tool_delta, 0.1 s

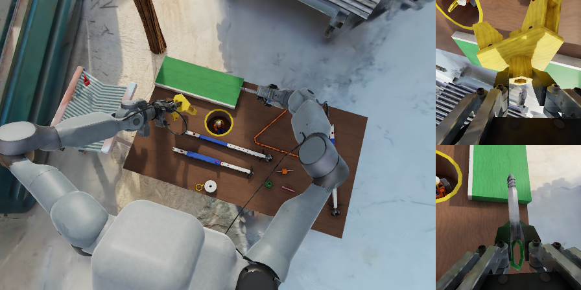R 173 1277 547, -43 77 46, 28 -37 88, 13. L -170 1274 501, 48 73 49, -87 35 34, 26. Camera 1541, 0 97 24, 100 0 0

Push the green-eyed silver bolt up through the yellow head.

R525502484505505499487 L488487510507499491474
